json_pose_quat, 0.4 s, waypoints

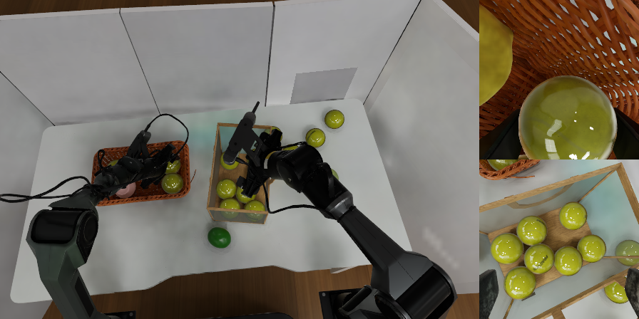R 338 -78 281, 39 31 -86, 84 -52 19, 89. L 461 168 52, 42 -35 -84, 54 -64 54, 64. Camera 28 -35 956, 43 -2 -90, -8 -100 -1
{"right": {"position": [0.338, -0.078, 0.281], "rotation": [0.036, -0.831, -0.491, -0.257], "gripper": 0.089}, "left": {"position": [0.461, 0.168, 0.052], "rotation": [0.251, 0.895, 0.342, 0.139], "gripper": 0.064}}

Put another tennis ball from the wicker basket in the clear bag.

{"right": {"position": [0.293, -0.182, 0.263], "rotation": [0.050, -0.893, -0.376, -0.243], "gripper": 0.090}, "left": {"position": [0.463, 0.156, 0.138], "rotation": [0.248, 0.910, 0.258, 0.209], "gripper": 0.050}}
